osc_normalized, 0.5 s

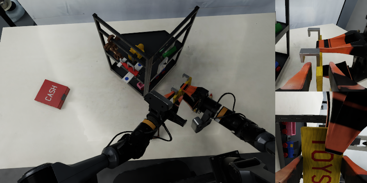R 279 -124 198, 68 70 -23, 18 14 97, 60. L 259 -89 214, 64 -72 -27, -68 -69 22, 26. Camera 73 59 874, 31 -2 -95, -8 -100 -1

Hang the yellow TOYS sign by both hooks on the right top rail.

[-0.003, 0.002, -0.002, 0.001, 0.003, 0.002, -0.06, -0.075, 0.075, 0.025, 0.000, 0.000, 0.000, 0.45]
